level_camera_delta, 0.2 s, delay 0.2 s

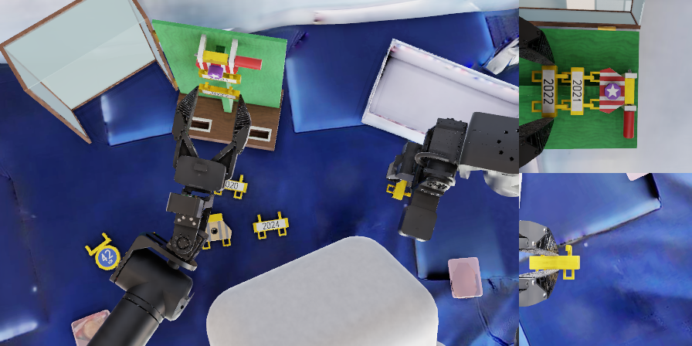R 269 1067 188, -1 100 1, -95 -1 31, 18. L -67 923 312, 21 -17 96, 98 -1 -21, 68. Camera 1132, 0 98 19, 100 0 0

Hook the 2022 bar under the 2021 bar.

R500500500500500500488 L500499505501499501489
